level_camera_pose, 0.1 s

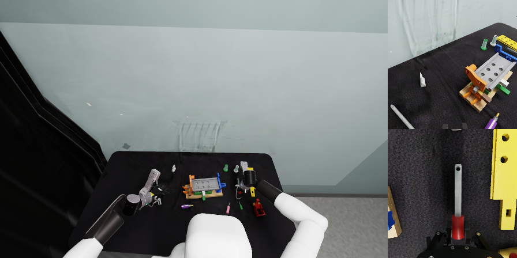R 326 1152 583, 1 97 25, 100 0 -7, 18. L -143 1019 519, 46 62 64, 81 0 -58, 23. Camera 1197, 2 71 70, 100 -3 0
R581788396501597525600500493018 L464755380546562564581500442023

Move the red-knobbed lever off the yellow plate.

R580789394501597525600500493000
